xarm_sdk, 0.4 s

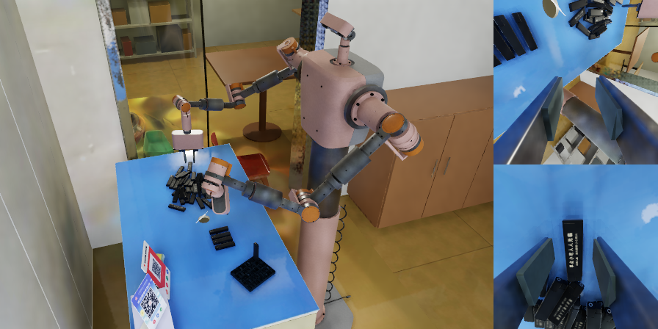R 532 -409 36, 1 0 -100, -96 29 -1, 34. L 510 140 220, -34 -64 -69, -14 -69 71, 30. Camera 825 1243 1141, -28 -78 -56, -94 34 0
right.set_servo_cartesian([531.8, -408.7, 36.5, -179.6, 0.3, -107.0])
right.set_gripper_position(375)
left.set_servo_cartesian([509.6, 140.1, 219.7, 134.0, 8.3, -20.2])
left.set_gripper_position(322)

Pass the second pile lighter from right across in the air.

right.set_servo_cartesian([532.8, -407.6, 27.0, -179.7, 0.2, -106.9])
right.set_gripper_position(366)
left.set_gripper_position(321)
